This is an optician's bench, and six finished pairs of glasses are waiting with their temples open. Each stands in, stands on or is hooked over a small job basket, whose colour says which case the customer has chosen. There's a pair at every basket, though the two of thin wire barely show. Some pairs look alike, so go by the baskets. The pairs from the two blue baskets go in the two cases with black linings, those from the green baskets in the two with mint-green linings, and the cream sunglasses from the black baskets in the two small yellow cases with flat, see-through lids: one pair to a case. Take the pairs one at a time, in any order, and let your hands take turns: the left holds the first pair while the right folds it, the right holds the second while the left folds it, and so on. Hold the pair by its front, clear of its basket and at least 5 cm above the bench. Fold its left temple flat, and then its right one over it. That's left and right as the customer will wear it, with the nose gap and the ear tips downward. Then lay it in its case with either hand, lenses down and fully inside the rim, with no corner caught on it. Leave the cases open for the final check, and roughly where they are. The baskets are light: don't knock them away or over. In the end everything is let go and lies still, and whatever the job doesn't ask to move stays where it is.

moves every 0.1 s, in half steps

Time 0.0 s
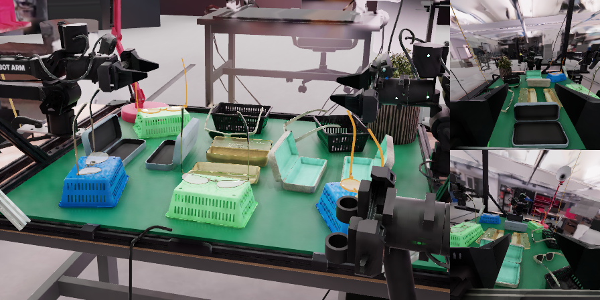C520 R559576545406502534532476592079 L458570566598498480480505402079

R495502506498500498484 L499498508502498504486
R491504509498502496484 L500496516503496508486
R478506520497502492464 L497490532504494521468
R467512529496504485472 L491486545505490529476
R457516540492506483477 L480484552506488535472
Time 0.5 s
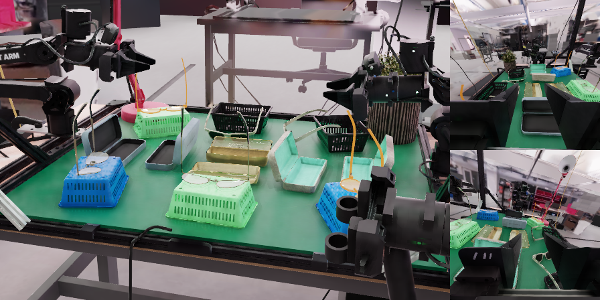C520 R555578548407509535532477592039 L457568572598510485484505401044

R451518541492506483491 L474486556506486535484
R450516539492506483495 L464490558504484535490
R452518533492506483500 L458496558504484535500
R457520530492508485500 L454508555500484534500
R461516526493508487500 L452514551499482532500
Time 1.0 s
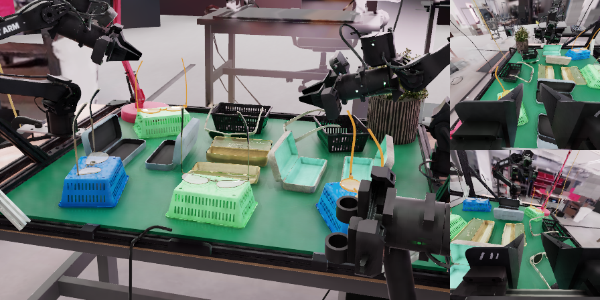C520 R542584558412528539534478592030 L447566588591542501498507400028

R476508516497504492500 L469512531498488520500
R483508512497504494500 L467518529500488518500
R483510512495506493500 L458528538495484524500
R485506508496506496500 L469520529498488518500
R489504509498506496500 L473522525496488516500
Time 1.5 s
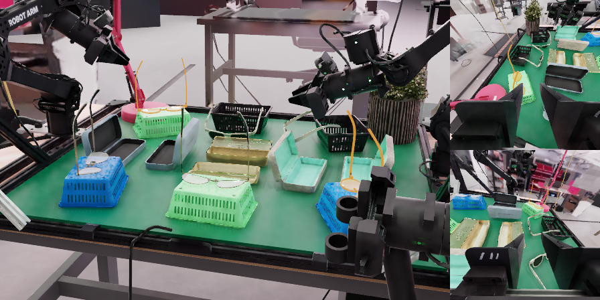C520 R538586561416533542536479591030 L438571596581557511509506401028

R491508507496506496500 L469528527494484517500
R493504505496504498500 L473526523497486514500
R493504505498506498500 L484520516495486513500
R491506507498508498500 L486522517492480515500
R493504505498506500500 L489516513495486512500
